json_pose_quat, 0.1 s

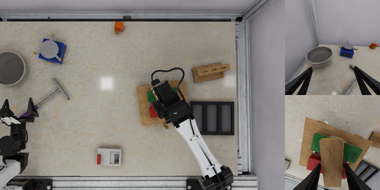R 375 -192 140, 15 8 -99, 48 -88 0, 58. L 380 402 134, 99 6 -11, 7 -100 5, 96. Camera 355 -94 1230, 5 -1 -100, 0 -100 1
{"right": {"position": [0.375, -0.192, 0.140], "rotation": [0.020, -0.966, -0.245, -0.083], "gripper": 0.058}, "left": {"position": [0.380, 0.402, 0.134], "rotation": [0.005, -0.744, -0.042, -0.666], "gripper": 0.096}}

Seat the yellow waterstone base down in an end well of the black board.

{"right": {"rotation": [0.020, -0.966, -0.245, -0.082], "gripper": 0.053}}
